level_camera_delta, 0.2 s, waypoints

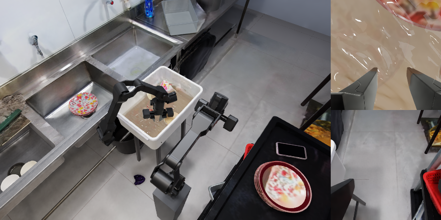R 251 778 529, 47 65 60, 79 0 -61, 86. L -51 1097 688, -13 99 -11, 97 15 18, 30. Camera 1062, 0 82 57, 100 0 0

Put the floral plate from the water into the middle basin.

R500500500 L501499505502508501504
